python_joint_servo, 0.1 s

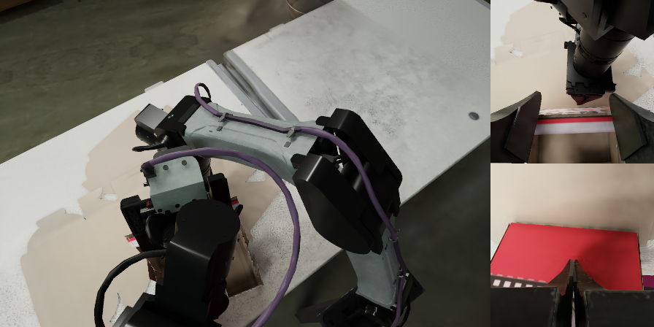R joints 24 119 94 -65 -13 40, 308 -24 75, -10 20 -98, -27 -95 -16, 0. L joints -53 74 57 -15 -35 -17, 290 -11 227, 88 -22 -43, -26 -97 -3, 78. Camera 99 -1 685, 39 -25 -89, -54 -84 0
right.servo_j([0.427, 2.081, 1.633, -1.136, -0.223, 0.692])
right.gripper.move(0.000)
left.servo_j([-0.924, 1.290, 0.995, -0.256, -0.605, -0.305])
left.gripper.move(0.078)

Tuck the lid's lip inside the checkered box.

left.servo_j([-1.018, 1.199, 0.877, -0.261, -0.705, -0.391])
